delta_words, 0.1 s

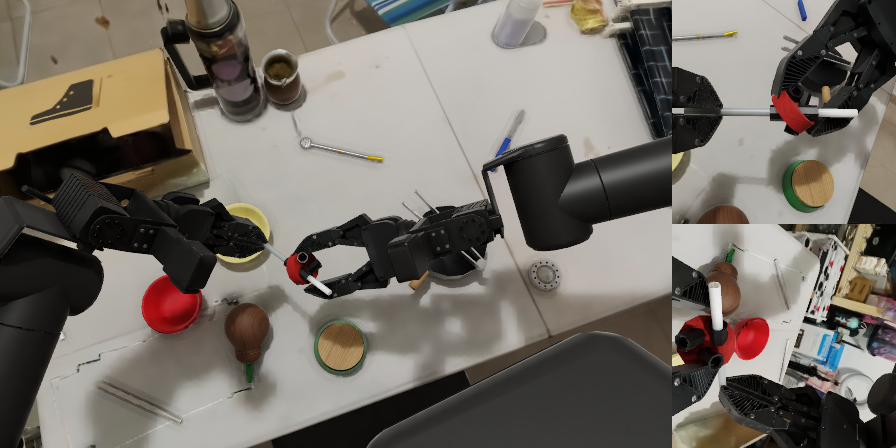R -45 653 149, -88 46 -15, -33 -35 88, 48. L -121 661 191, 59 80 9, -46 43 -78, 7. Camera 862, 0 95 31, 100 0 0

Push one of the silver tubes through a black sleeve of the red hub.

R tipaway 0 close 45 L right 5 up 2 near 5 tipaway 0 close 7
